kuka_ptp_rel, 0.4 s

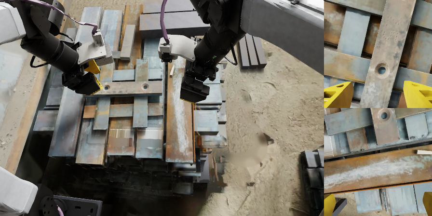R joints 31 116 99 -63 -20 -53, 335 -11 108, -5 38 -92, 100 -6 -8, 93. L joints 4 103 72 -55 24 70, 339 234 70, 8 -40 -91, -93 -37 8, 54. Camera 52 -2 554, 41 9 -91, 11 -99 -5

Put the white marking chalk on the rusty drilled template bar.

R: PTP_REL {A1 -4.99, A2 -8.07, A3 -8.05, A4 0.40, A5 -0.08, A6 -0.64}
R: GRIP(94.4)
L: PTP_REL {A1 -5.14, A2 -1.63, A3 -2.07, A4 5.75, A5 -2.90, A6 -12.97}
L: GRIP(34.3)
